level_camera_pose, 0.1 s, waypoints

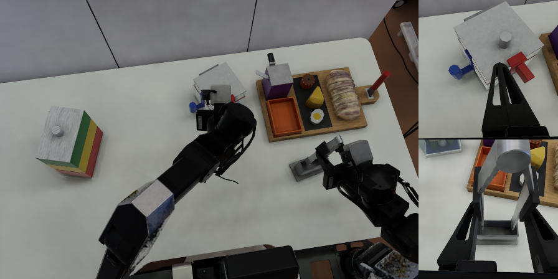R 275 756 233, -31 48 82, 94 1 35, 46. L 24 768 360, 0 52 85, 100 0 0, 0. Camera 922, 0 95 33, 100 0 0
R569689308469548582594501535046 L506692340500552585600500500000

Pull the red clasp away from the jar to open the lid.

R569689308469548582594500535042 L512695341499551586600499501000
